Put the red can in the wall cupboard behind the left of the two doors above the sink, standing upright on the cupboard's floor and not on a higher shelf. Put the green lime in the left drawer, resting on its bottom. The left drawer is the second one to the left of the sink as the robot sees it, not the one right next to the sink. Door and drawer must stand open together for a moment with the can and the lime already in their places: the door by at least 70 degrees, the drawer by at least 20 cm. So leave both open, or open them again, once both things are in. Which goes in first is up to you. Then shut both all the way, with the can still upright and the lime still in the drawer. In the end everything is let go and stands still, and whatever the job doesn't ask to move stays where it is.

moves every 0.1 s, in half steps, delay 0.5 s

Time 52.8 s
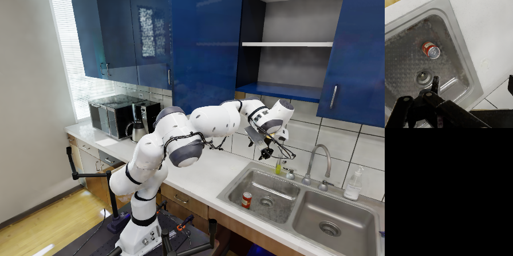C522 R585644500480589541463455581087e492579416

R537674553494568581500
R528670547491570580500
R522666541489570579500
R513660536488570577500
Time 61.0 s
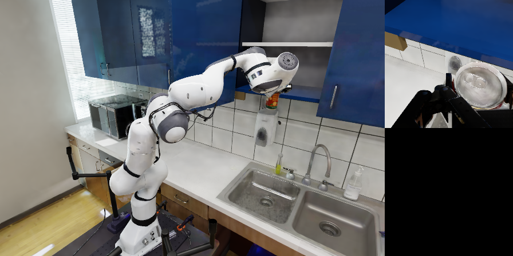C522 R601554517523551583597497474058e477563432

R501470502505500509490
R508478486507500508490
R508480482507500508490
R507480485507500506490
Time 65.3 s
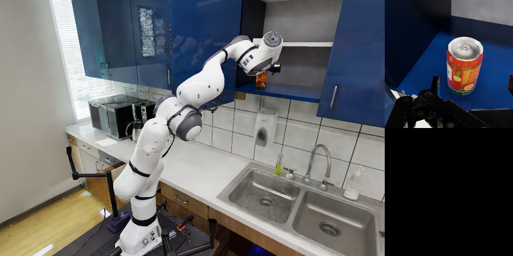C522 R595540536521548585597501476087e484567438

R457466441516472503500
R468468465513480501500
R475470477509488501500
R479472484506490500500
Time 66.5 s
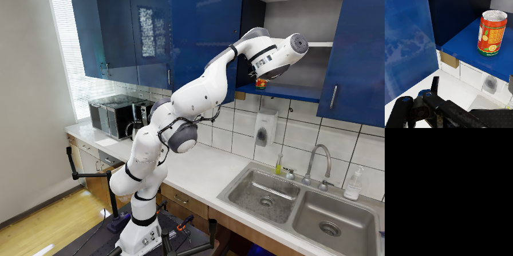C522 R582539511495542591600504503087e482568423

R356500404491472488460
R338506396486472484460
R329512397482474481460
R325514403481478477460
R324514405482482475460
R319512399482486468460
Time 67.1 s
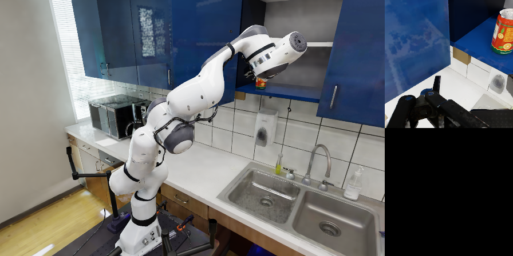C522 R570538504487544589599501513074e476566419

R311506393483490466464
R304502387483496459474
R299500385483502455483e315574404
R298500387482512447493e297592420
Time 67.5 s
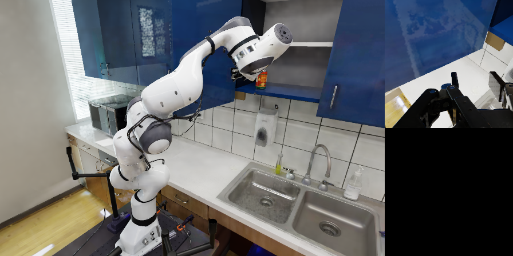C522 R547541492483554582597494523035e458564411

R299504389481520443500
R298508404473528438500
R299510419469532433500
R302516450458538432500
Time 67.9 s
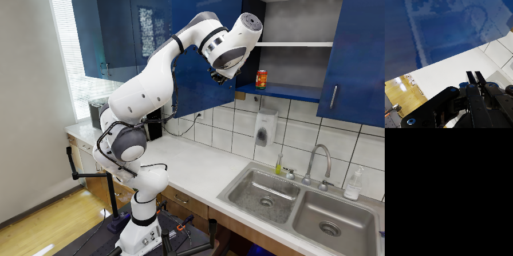C522 R525542480491564576595482527000e437568402

R307520474450544433500
R323526512436548438500e346586574
R340528540430552445500e369560602
R380528568431550453500
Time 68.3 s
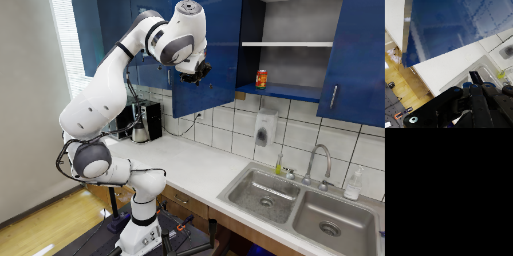C522 R498541468516572568589460522000e411579396

R414526585433550459500
R467524600447542466500
R503520610457536471500
R546516617471528479500
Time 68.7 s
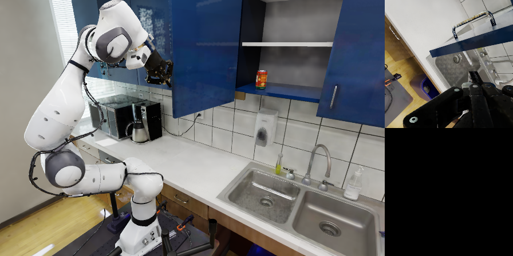C522 R471544471548577542576440523000e390590403

R577512621483520483500e504458597
R601510616491514486500e516454590
R612510612496512489500
R609508585498508490500
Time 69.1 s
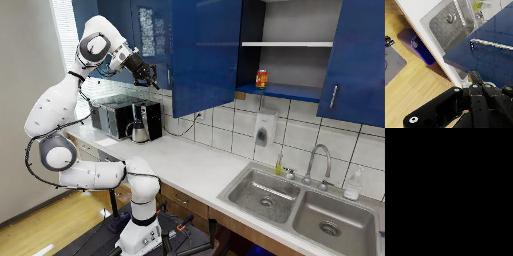C522 R463551489565576509571436530000e381590419

R603506564501508491500
R577496525501506491500
R556488496500506489500
R521480488500506487500
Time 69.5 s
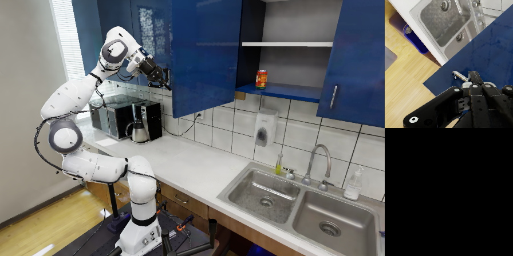C522 R479555507568574499570436531000e382583431

R497474486497504486500
R483472489494504485500
R478472493494502483500
R478472493494502483500
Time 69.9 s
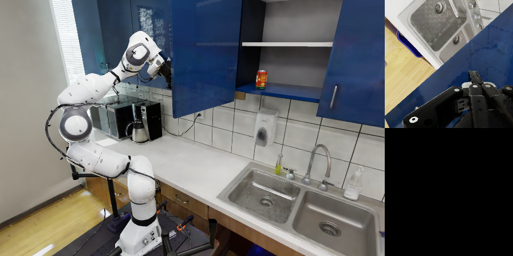C522 R497560515566575500572437529000e388577438

R478472493494504483500
R478474491494504485500
R478474491494504485500
R491474476492498484500
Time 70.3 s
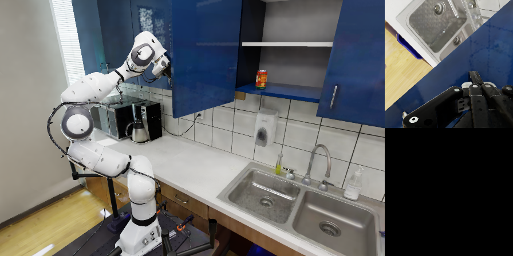C522 R499560514565576500573437528000e389575438

R504474460491494482500
R521476443491488482500
R532478431489484483500
R560478409489478481500
R587478391486472480500
R615478385485470478500
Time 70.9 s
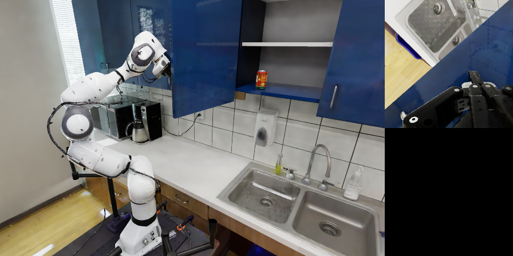C522 R501559512566575500572436529000e389575437

R633478387485470478500
R644478404485472478500
R649478423486472480500
R656474448487474481500
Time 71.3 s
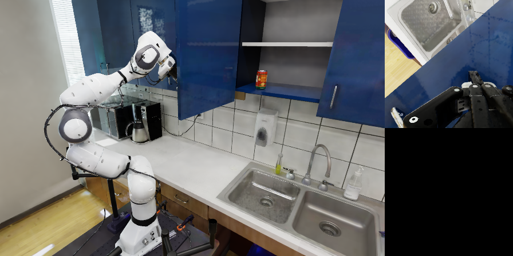C522 R511559503568573507566435538000e391575432

R660470466487476483500
R666466487487478483500
R672458502487480483500
R674450521490482485500
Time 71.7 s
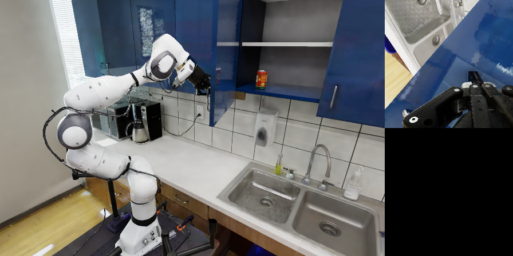C522 R535560486570570516556433549000e397572425

R678446536491484486500
R677444556493484488500
R677440573496486489500
R665438588496488489500
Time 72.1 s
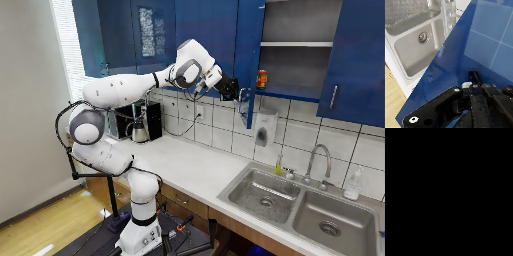C522 R561563481571567522547432556000e412564425

R656436598496490489500
R631436599498492490500
R610434596498494490500
R583432584500496489500
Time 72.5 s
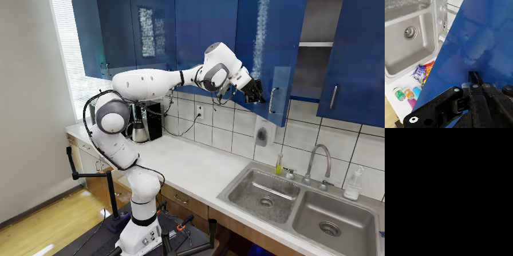C522 R587564485570566526542432560000e433557432

R562432575501496491500
R543432563501496491500
R529434555500496494500
R517436547
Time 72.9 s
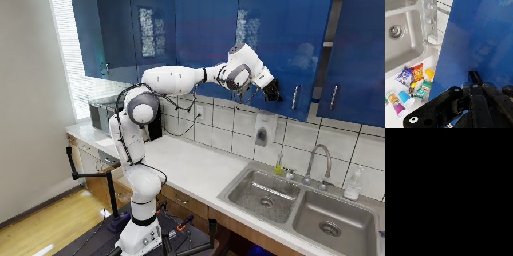C522 R609565497570566527540432562000e454556444

R509438541
R501440536
R497442533
R490444525
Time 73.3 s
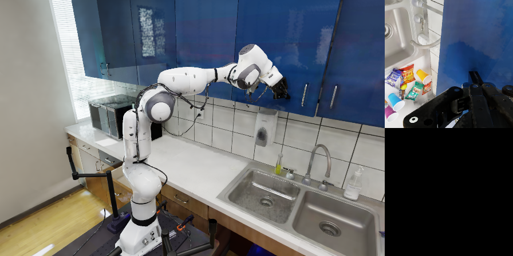C522 R620564506572564527539431562000e465559452

R500500500500500500500
R500500500500500500500
hold
R495482504
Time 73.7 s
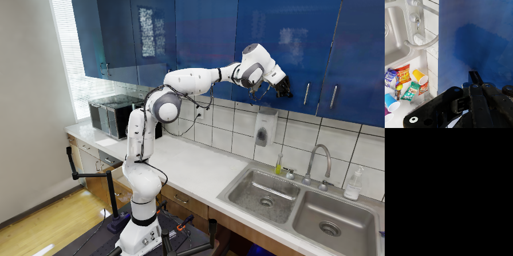C522 R624565509571565526539432562000e470561456

R487462511502498495500
R480452516504496494500
R480452516504496494500
R480454516504496494500
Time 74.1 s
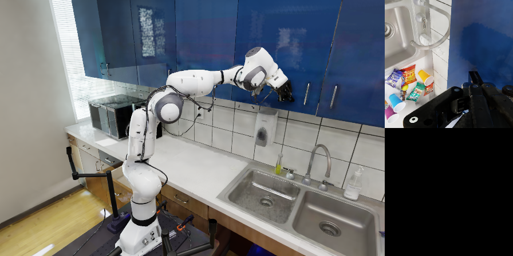C522 R627572507570568523542435563000e472561456

R480454516502496495500
R480456516502496495500
R456466495500496496500
R430478477498496494500
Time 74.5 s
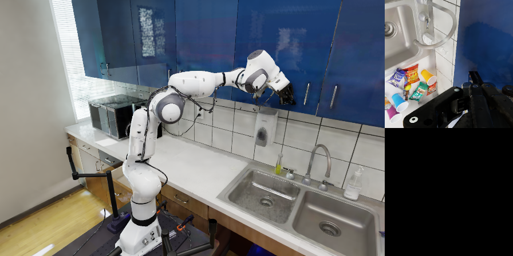C522 R627573506570568523543435563000e472561456

R386510474488494496500
R349540477478494498500
R321566507470494499500
R307580531465494498500
R306588553463494497500
R314590561462494495500
R327588562459494494500
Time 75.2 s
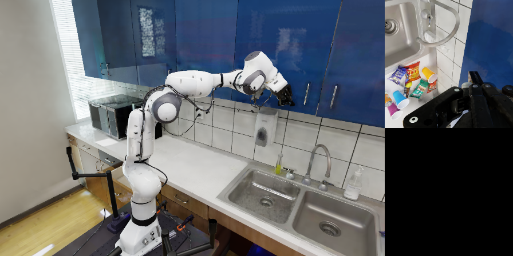C522 R621576502570568520542438566000e466559453

R336584557459496494500
R341578549459498492500
R345574543460498491500
R347568536464498488500
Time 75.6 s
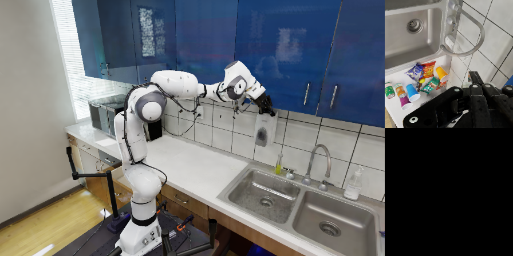C522 R598593510568572508540453579000e452556447

R349566531467496485500
R350562526468494484500
R348560522470494483500
R349558518473492480500
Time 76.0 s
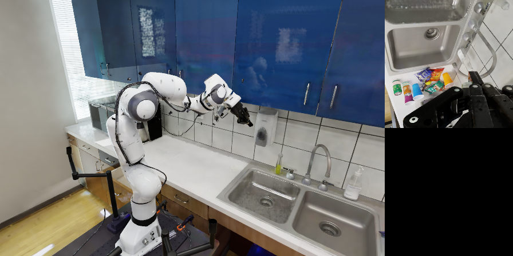C522 R576612522567574496537471588000e444555445

R351556517475492479500
R354554514479490478500e461504480
R356552513481490477500e468504484
R357550513483488477500
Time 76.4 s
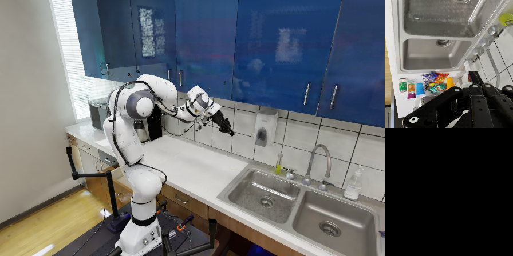C522 R553630530568572487532487594000e438555446

R358552514485488476500
R361554517487486477500
R363556521487484477500
R363558523490484478500
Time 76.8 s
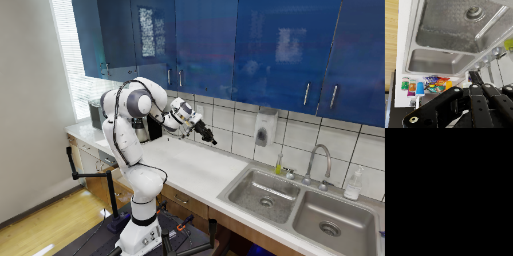C522 R529646534570569482526498596000e435555447

R364560525490484478500
R363562528492482478500
R362566530494482479500
R361570535495482481500
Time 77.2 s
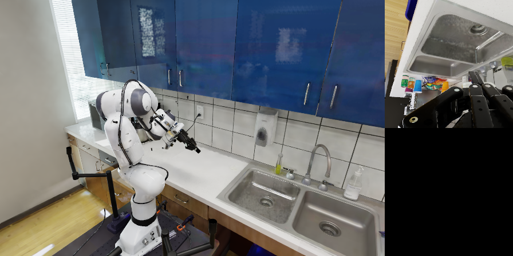C522 R505661536574564481519507598000e434556449

R359572540496480482500
R357574545496480484500
R355578546498480484500
R352584544499480485500
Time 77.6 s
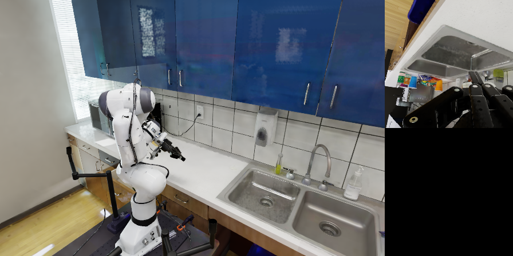C522 R482675535579558482512514598000e436557458

R348588544499480485500
R347590542500480487500
R346592540501480487500e431622635
R349594537501478487500e404624610
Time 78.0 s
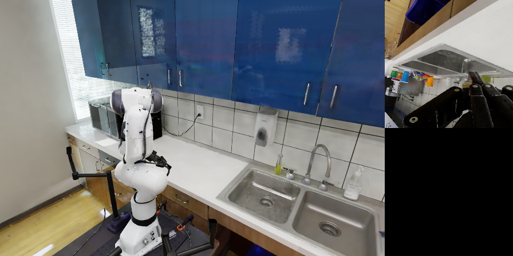C522 R460689535584553487502520598000e441563476

R349592535503476486500
R348588529506474487500
R347588525508472486500
R350594526508472488500e362624524
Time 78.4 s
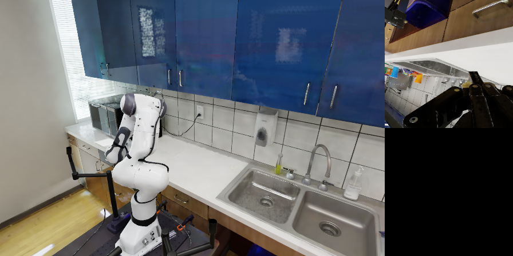C522 R437705534586550493492527596000e438577498

R350600528508472488500e356628504
R366598541509472490500
R378596552509474490500
R420574566508480493500
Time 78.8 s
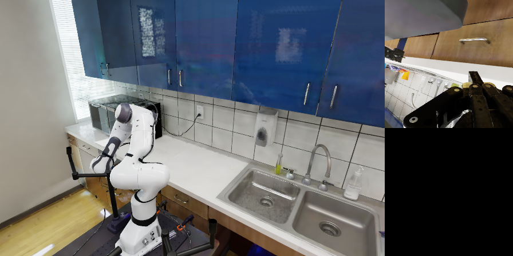C522 R415722532589546503480532593000e423595510

R454556577509488495500e449574489
R477522575507494497500e473538491
R480496567508496499500
R472482557508494504500
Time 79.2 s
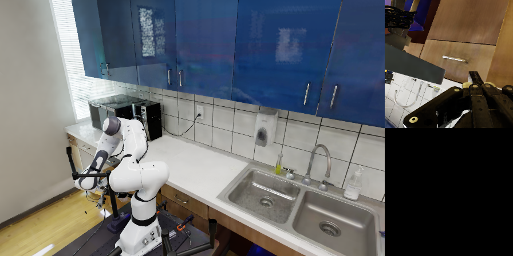C522 R396741529589543515469534589000e406612512

R469474548508494504500
R469474542508492504500
R470474539508492504500
R472474538508492504500
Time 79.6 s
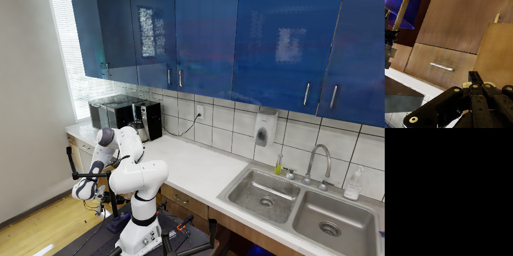C522 R395751533590540517468535588000e398623511

R472474540508494504500
R474474539508494504500
R474474539508494504500
R474474539508494504500
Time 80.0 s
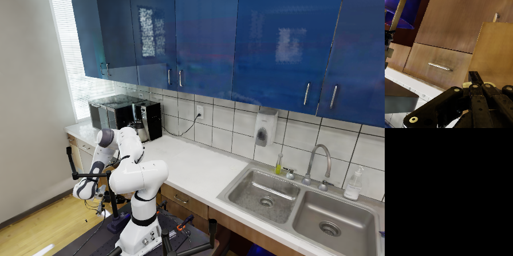C522 R394751534590540517468535588000e398624511

R474474539508494504500
R474474539508494504500
R477476534505494502500
R483478523504494500500
R492482514
R498488507
R501490504
R501490504
R502490506
